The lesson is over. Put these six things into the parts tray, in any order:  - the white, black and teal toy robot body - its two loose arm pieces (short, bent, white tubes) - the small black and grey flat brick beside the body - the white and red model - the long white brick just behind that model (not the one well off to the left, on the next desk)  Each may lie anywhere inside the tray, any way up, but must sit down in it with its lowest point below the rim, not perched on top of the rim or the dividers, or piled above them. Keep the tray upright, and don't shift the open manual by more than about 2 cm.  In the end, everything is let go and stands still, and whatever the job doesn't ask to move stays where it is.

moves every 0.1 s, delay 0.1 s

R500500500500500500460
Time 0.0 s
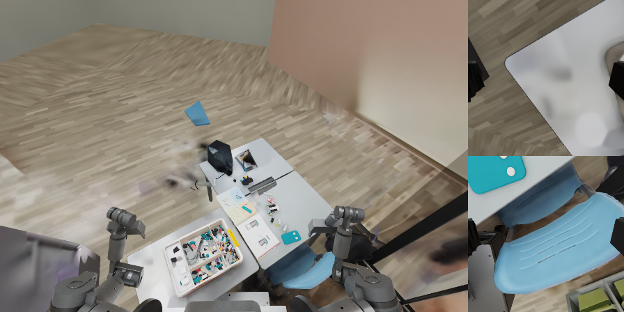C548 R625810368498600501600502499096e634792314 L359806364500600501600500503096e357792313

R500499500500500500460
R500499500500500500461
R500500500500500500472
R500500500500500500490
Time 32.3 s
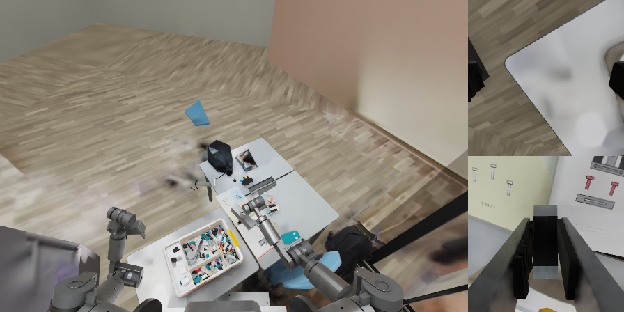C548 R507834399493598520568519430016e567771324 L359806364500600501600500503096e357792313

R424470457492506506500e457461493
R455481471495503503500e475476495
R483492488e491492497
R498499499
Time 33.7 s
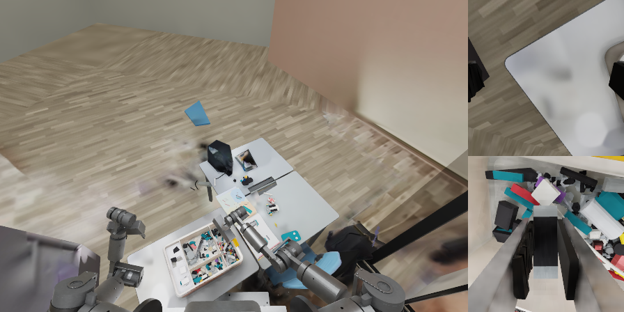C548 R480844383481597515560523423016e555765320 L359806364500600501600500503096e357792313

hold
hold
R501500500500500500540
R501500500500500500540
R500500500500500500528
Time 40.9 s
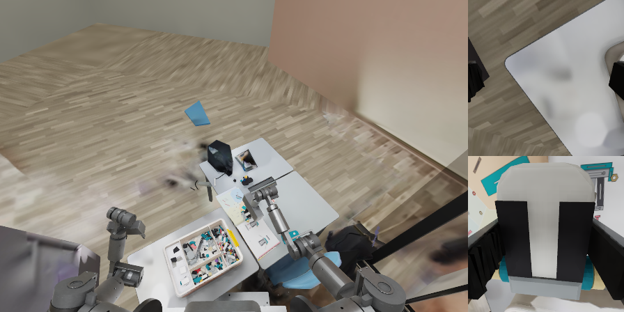C548 R519830407489598514547517414052e575768333 L359806364500600501600500503096e357792313

R365488408499500507490e432481454
R387484410500499507490e444482454
R416484424500499505504e459484461
R450488452500500503500e476489476
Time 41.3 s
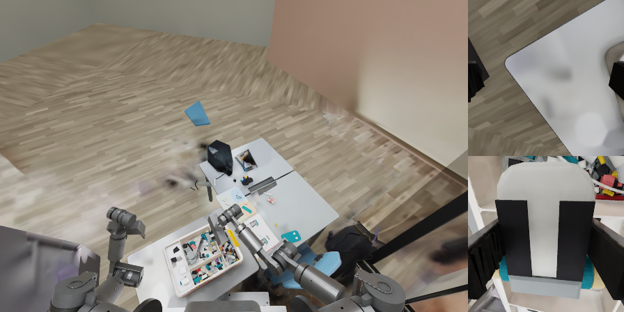C548 R467825370479597513545521413052e549762315 L359806364500600501600500503096e357792313

R481495482500500501490e491496491
R497499497
R500500500500500500504
hold
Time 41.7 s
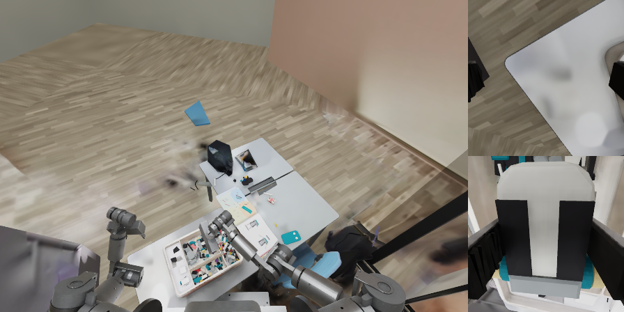C548 R459823362478597513544522413052e544759310 L359806364500600501600500503096e357792313

R500500500500500500490
hold
R498512500500499500504e502502500
R497541500e504504502
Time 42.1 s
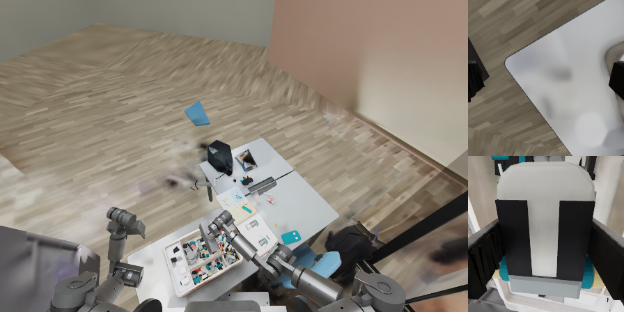C548 R459824362478597513545522413052e544759310 L359806364500600501600500503096e357792313

R501561500500500500490e506506504
R506550500e506506503
R505521500e503503501
R501504500
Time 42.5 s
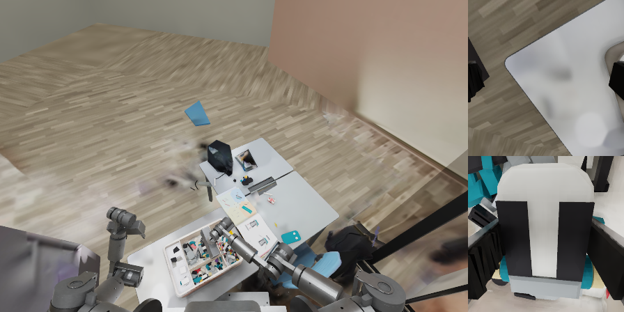C548 R459843362477597513545522413052e545760312 L359806364500600501600500503096e357792313

hold
hold
hold
hold
R500500500500501500523
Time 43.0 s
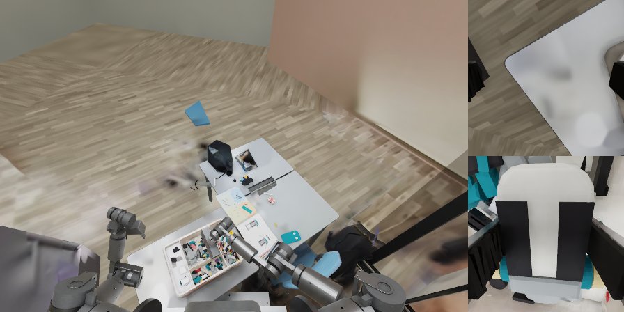C548 R459844362478597513545522413052e546760312 L359806364500600501600500503096e357792313

R500500500500501500523
R500500500500500500507
hold
hold
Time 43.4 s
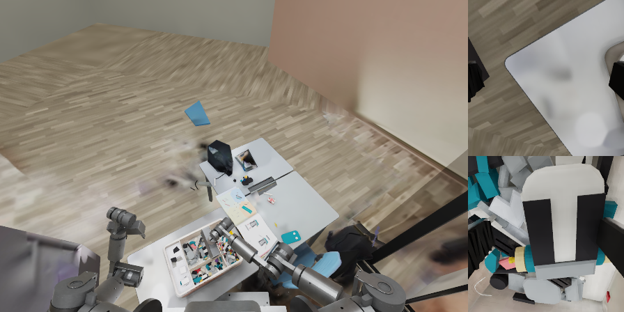C548 R459844362478597513544522413074e546760312 L359806364500600501600500503096e357792313

hold
R500488500
R500475500
R506465504502498497500
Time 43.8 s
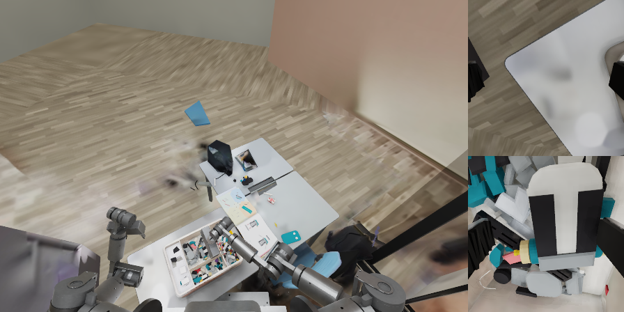C548 R459841362478597513545522413074e546760312 L359806364500600501600500503096e357792313

R512459508504496494500
R519462515507494491500
R525468520508492488500
R515482513505495493500
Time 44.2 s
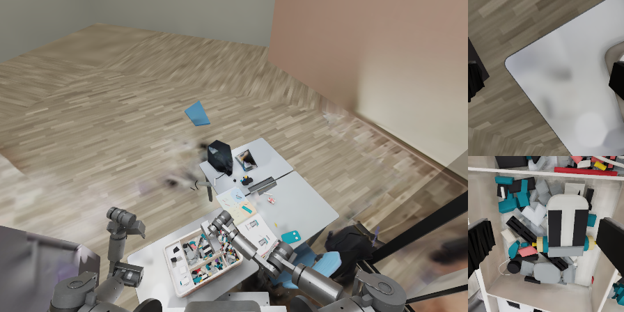C548 R465826365486597517551522417074e545759313 L359806364500600501600500503096e357792313

R503495504
hold
Re502498505
Re501498505
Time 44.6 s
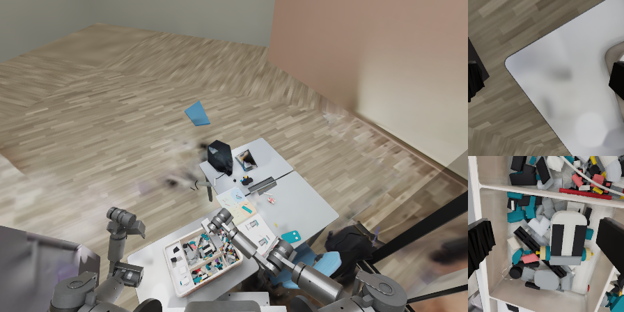C548 R468822368490597521556523421074e545758314 L359806364500600501600500503096e357792313

R501500502
hold
hold
R506502508501500499500e503500505
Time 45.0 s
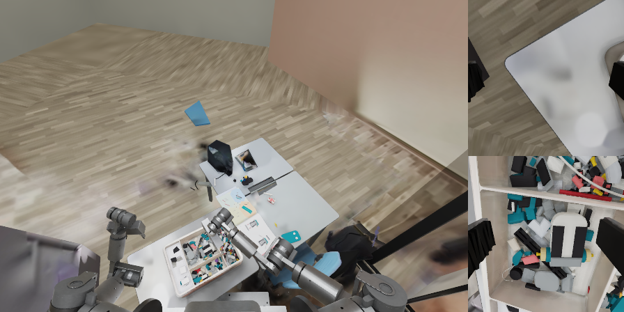C548 R468822369491597521556523421074e546758316 L359806364500600501600500503096e357792313

R523508531504498497500e513505514
R548515559507496494500e527512525
R572519580510494491500e541517533
R592520592511493489500e552519536
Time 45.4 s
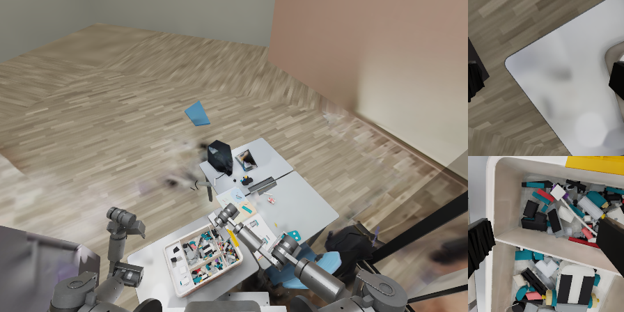C548 R483826387496596529562525426074e555761323 L359806364500600501600500503096e357792313

R610519595511492486500e561519536
R621515589511491483500e567517534
R625510579510491482500e569514528
R620506565507492482500e566510522
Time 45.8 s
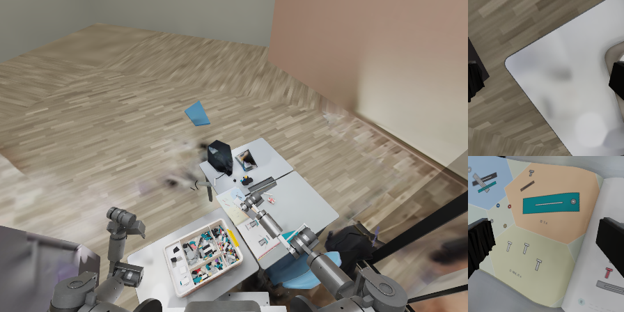C548 R522832422509590543575523438074e576768336 L359806364500600501600500503096e357792313

R605503549505494483500e557506516
R582500534503495487500e545504510
R550500518501497492500e528502505
R519500506501499497500e511501502
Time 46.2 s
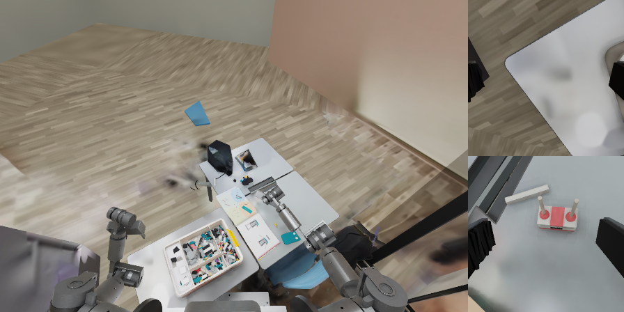C548 R568834445525581552586507449074e600772343 L359806364500600501600500503096e357792313

R503500501
hold
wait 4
R500505502e498498501
R499517506e494496502
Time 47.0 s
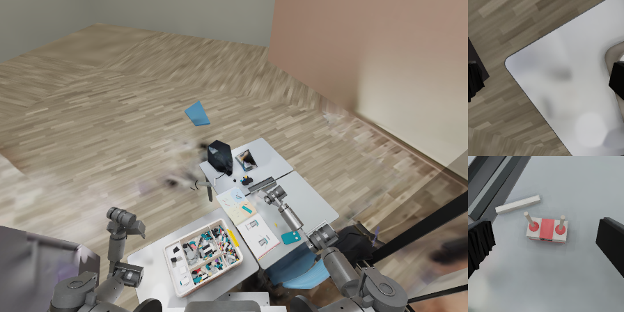C548 R571834446526581553586506449074e602772344 L359806364500600501600500503096e357792313

R500529510e488494503
R503535511499499500500e485492503
R506535509e486492503
R508528506e489493503
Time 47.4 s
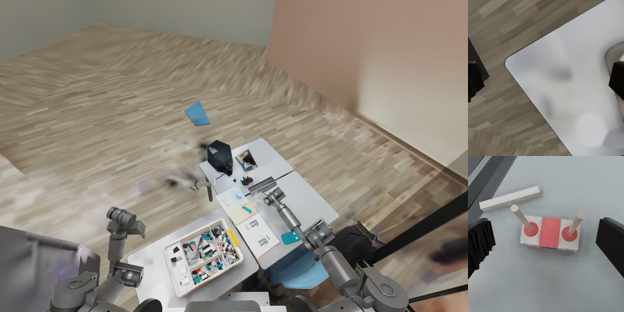C548 R572847451525581553586506450074e598769345 L359806364500600501600500503096e357792313

R506517503e492496502
R502506501e497499500
hold
hold
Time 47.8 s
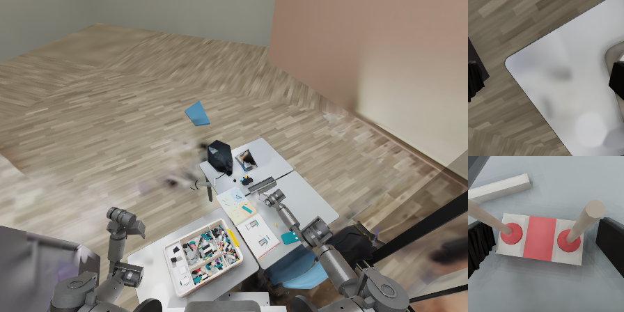C548 R574853452525581553586506450074e595768346 L359806364500600501600500503096e357792313

hold
hold
R500500500501500500472
R500500500501500500472
R501500500500501500490
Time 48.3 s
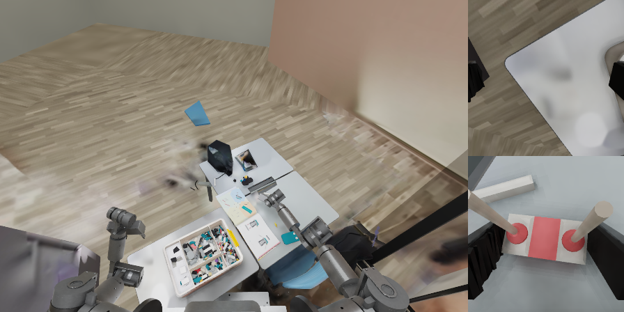C548 R573853452525581554586506450055e595768345 L359806364500600501600500503096e357792313

R501500500500501500493
R500500500500500500493
R500500500500500500493
hold
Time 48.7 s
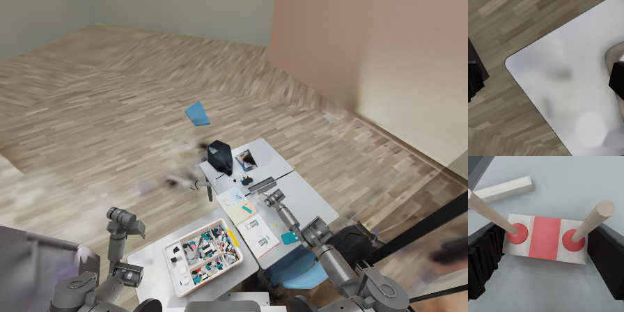C548 R574853452525581553586506450054e596768346 L359806364500600501600500503096e357792313

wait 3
R500494499
R499488498
R500471499
R501456500
R497451497500496501490
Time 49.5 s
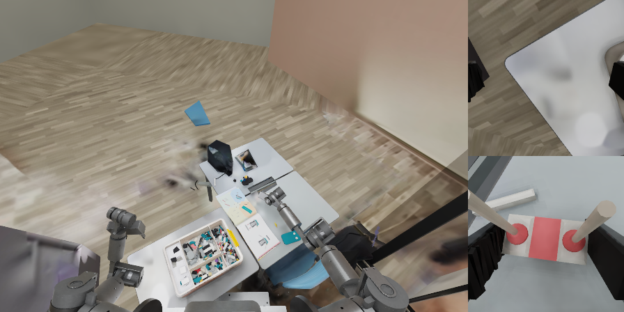C548 R573844451526581553586506449054e600769345 L359806364500600501600500503096e357792313

R492448493499492501490
R486457485498487502490
R479467478498483502490e516514489
R489484486499491501490e506511490
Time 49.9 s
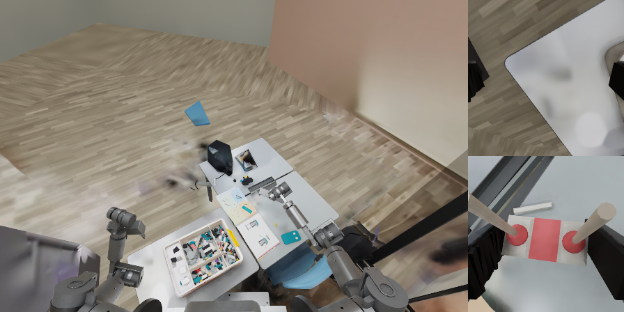C548 R568824446515583554593507464054e609771346 L359806364500600501600500503096e357792313

R498499498
hold
hold
hold
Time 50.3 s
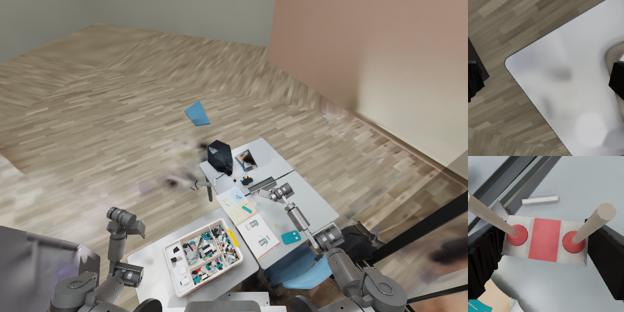C548 R566822444512583554594507468054e609774343 L359806364500600501600500503096e357792313

R472504485499493500490e493504495
R400513440496476502490e472515482
R328518376492457504490e449524465
R388510411495471503490e465516476
R387501382495467504490e462516468
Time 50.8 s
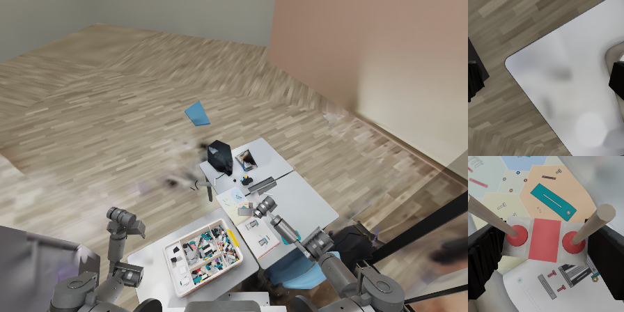C548 R526826416491586549600509502054e599779336 L359806364500600501600500503096e357792313

R414500406496473503490e471511475
R404491368495467506490e464511466
R433491401496475504490e474508475
R441485393497475505490e473507472
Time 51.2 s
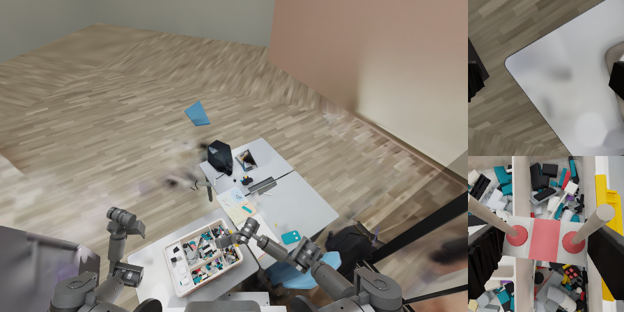C548 R484824365465588532587517546054e584784322 L359806364500600501600500503096e357792313

R448482394497475505490e475506472
R475490445498488503490e487503485
R495497491
hold
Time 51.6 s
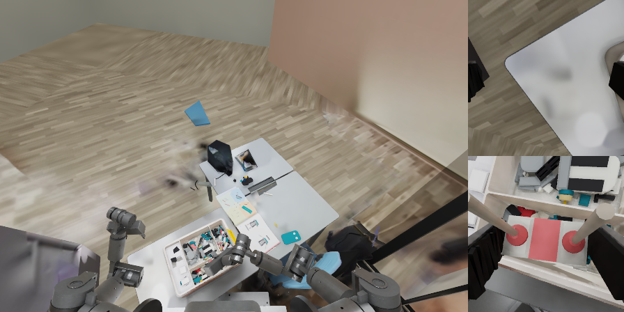C548 R469819334454587520572523565054e577786314 L359806364500600501600500503096e357792313

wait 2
R499514501e503504495
R498544502e509512485
R501567500e513518477
R504557497e511514480
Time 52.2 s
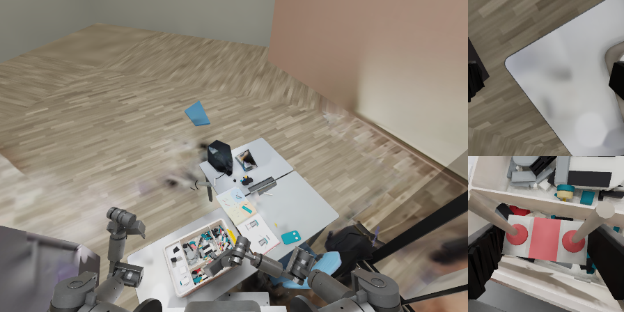C548 R468828335453586520572524565054e579789311 L359806364500600501600500503096e357792313

R504524497e504506492
R501505500
hold
hold
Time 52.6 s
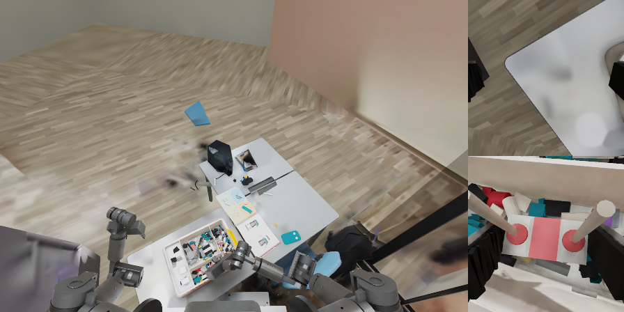C548 R469842335454587520572524565054e582792306 L359806364500600501600500503096e357792313

hold
hold
R500500500500500500514
R500500500500500500511
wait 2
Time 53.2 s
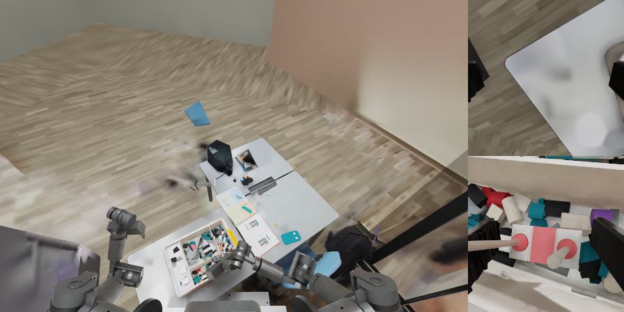C548 R469842335454587520572524565065e582792306 L359806364500600501600500503096e357792313

hold
hold
R500488500
R500475499
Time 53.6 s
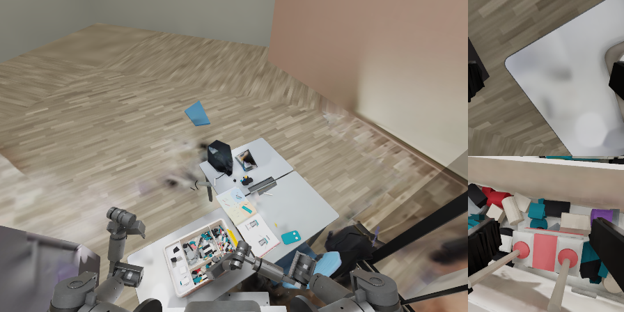C548 R469842335454587520572523565065e582792306 L359806364500600501600500503096e357792313

R499462500
R499454500
R502448506504502500500
R506446511507505500500
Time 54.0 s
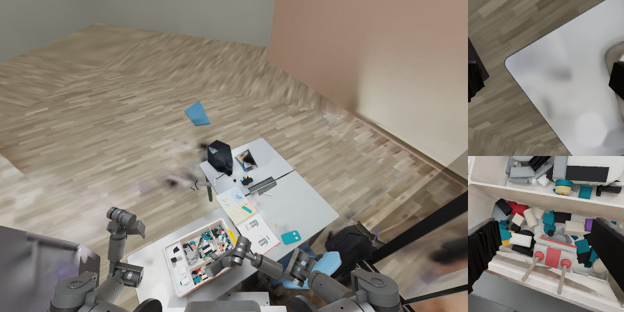C548 R470824335455587521573522565064e578789311 L359806364500600501600500503096e357792313

R513455519510507500500
R519465526512509500500
R511482516507506500500
R502496503
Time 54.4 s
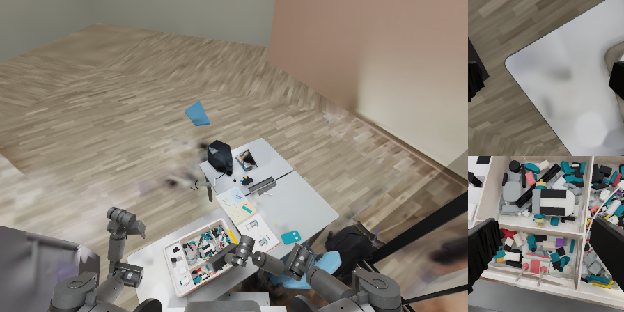C548 R475807343458583537579513560064e576785315 L359806364500600501600500503096e357792313

hold
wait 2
R502504507500499499500e503500503
R509516527500498498500e513500511
R521530554500497497500e527501520
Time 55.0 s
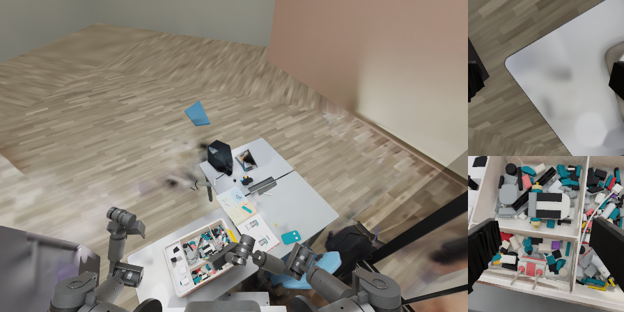C548 R476809346458583537579512560064e578785317 L359806364500600501600500503096e357792313

R536540579500497496500e539500526
R552544599500499497500e548497530
R571542614501501499500e557494531
R591534625504504500500e562491529
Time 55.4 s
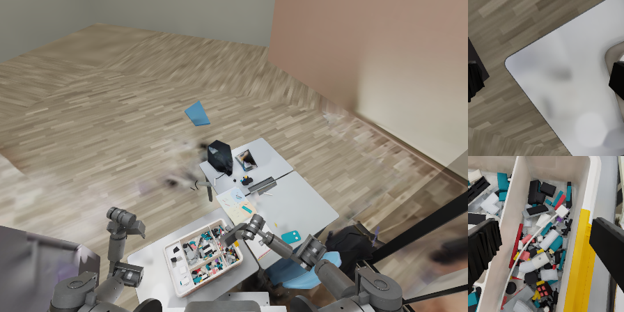C548 R492825382460584536576509564064e596784328 L359806364500600501600500503096e357792313

R606522625507508502500e562488524
R621512620508511502500e561486519
R627502608510512501500e556485514
R619495588510512501500e548487509
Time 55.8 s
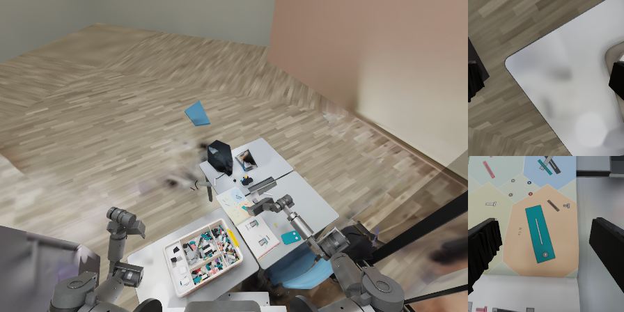C548 R538833435462578550583505555064e621779338 L359806364500600501600500503096e357792313

R597492562508510500500e536489504
R561494535505506500500e522493502
R523497512502502500500e509498500
R504499502
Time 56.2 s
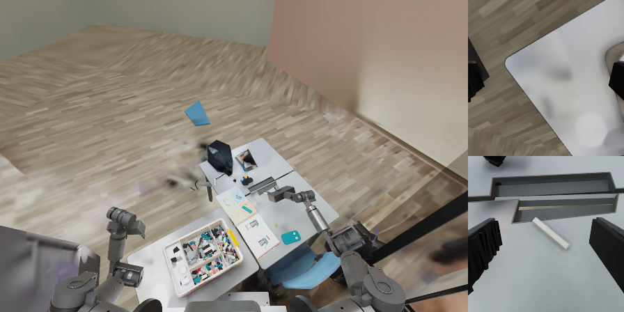C548 R571831458468572561589500546064e634775340 L359806364500600501600500503096e357792313

hold
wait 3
R499502501e498500500
R496506505500500501500e492500502
R492512510500499502500e485498505
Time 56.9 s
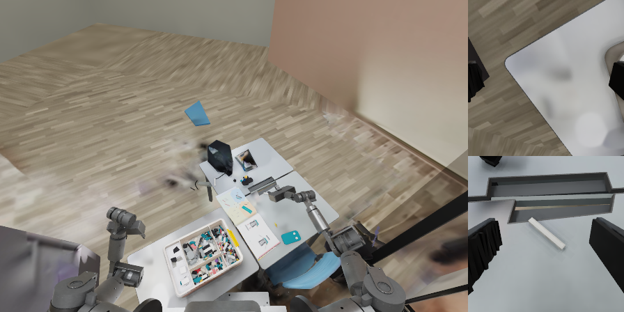C548 R572832459468572562589500546064e633775340 L359806364500600501600500503096e357792313

R489517513500498502500e478496508
R488521514500498502500e473495509
R491524512e471494509
R492525511e469493508
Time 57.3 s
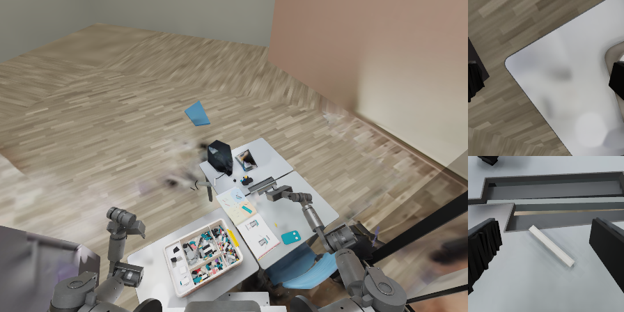C548 R568840465465571561588502548064e624773343 L359806364500600501600500503096e357792313

R495527508500501500500e469492508
R498526504500502499500e472492506
R500523500500502498500e476493504
R500518499500502498500e482494503
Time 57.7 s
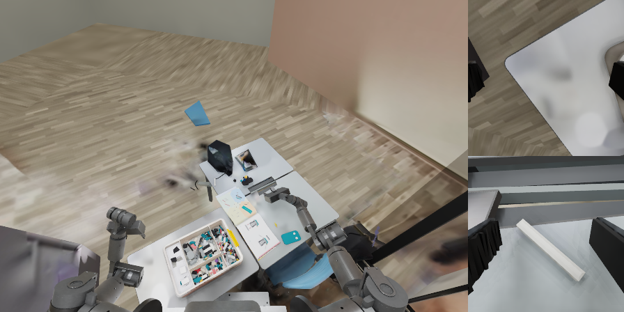C548 R567851468467571562589501546064e612770346 L359806364500600501600500503096e357792313

R500511498e489495503
R500503499e497498502
hold
hold
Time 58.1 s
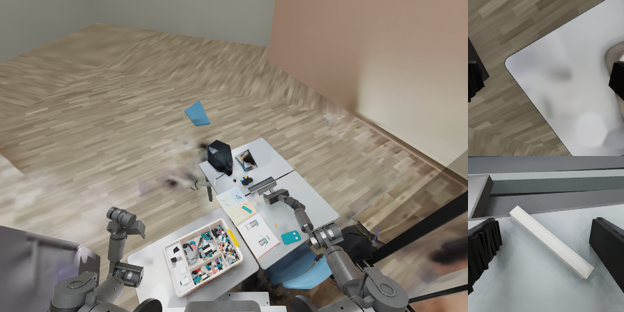C548 R567855467469572562589500545064e607769346 L359806364500600501600500503096e357792313

hold
hold
R500500500499500500460
R500500500499500500460
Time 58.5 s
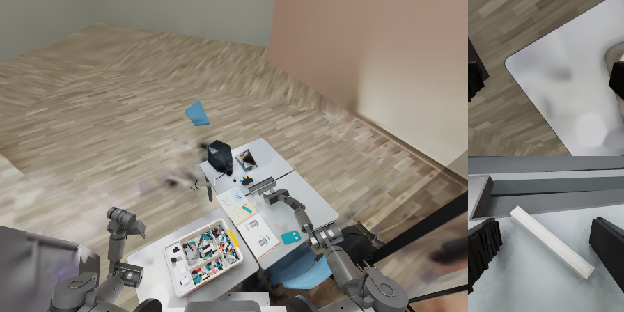C548 R567855467469572562589500545052e607769346 L359806364500600501600500503096e357792313

R500499501500500500468
R500501500500500500479
R499500500500500500494
hold
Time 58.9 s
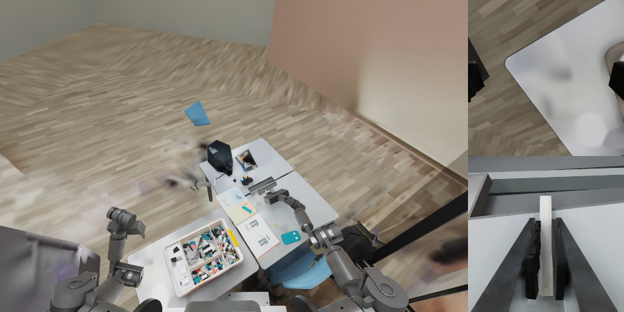C548 R567855467469572562589500545008e607769347 L359806364500600501600500503096e357792313

hold
hold
hold
hold
